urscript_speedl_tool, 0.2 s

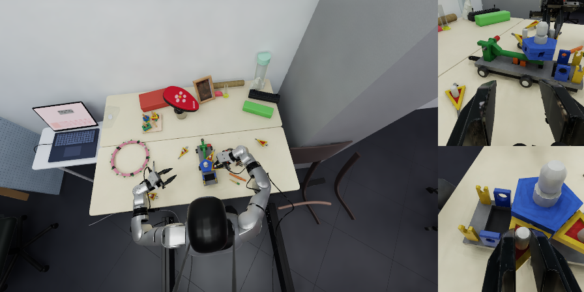R -34 902 249, -79 51 -33, -39 -1 92, 12. L -249 873 210, 81 14 56, 57 0 -82, 37. Camera 994, -2 93 38, 100 2 0

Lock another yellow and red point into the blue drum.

speedl(in_tool([0.000, 0.001, 0.004, -0.02, -0.01, 0.01]), a=5) # right
rq_move(172) # right
speedl(in_tool([0.000, 0.000, 0.000, 0.00, 0.00, 0.00]), a=5) # left
rq_move(137) # left
